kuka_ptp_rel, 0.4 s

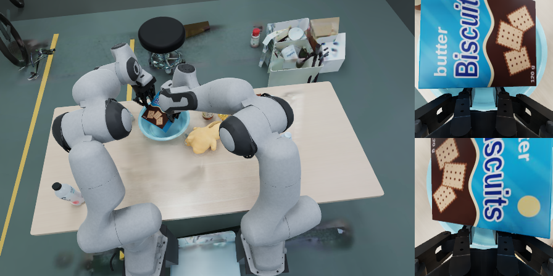R joints 15 30 17 -106 10 140 -75, 549 124 136, -5 27 -96, 79 -58 -20, 28. L joints 15 36 -13 -91 -4 113 86, 638 251 138, -21 -21 -96, -81 59 5, 28. Camera -154 -32 1176, 49 0 -87, -4 -100 -2

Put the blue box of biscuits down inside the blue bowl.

R: PTP_REL {A1 0.24, A2 5.07, A3 -0.17, A4 0.08, A5 -0.72, A6 4.84, A7 -0.72}
R: GRIP(27.7)
L: PTP_REL {A1 -0.36, A2 4.24, A3 0.50, A4 -0.53, A5 0.38, A6 4.73, A7 0.55}
